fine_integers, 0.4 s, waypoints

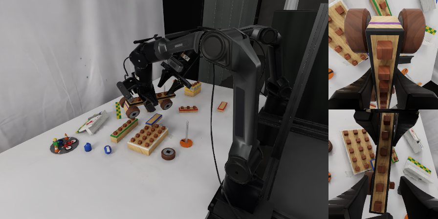R 373 92 195, 41 46 -79, 91 -23 34, 50. L 410 180 167, 31 -36 -88, 85 -32 42, 31. Camera -47 715 497, 50 -73 -47, -83 -56 0
37278,9195,19480,-21874,-18886,-9849,5009,40958,17967,16735,22192,14605,845,3115

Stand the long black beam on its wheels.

38181,11021,18905,-21620,-18946,-10401,4990,41613,17355,15825,21893,15511,633,0
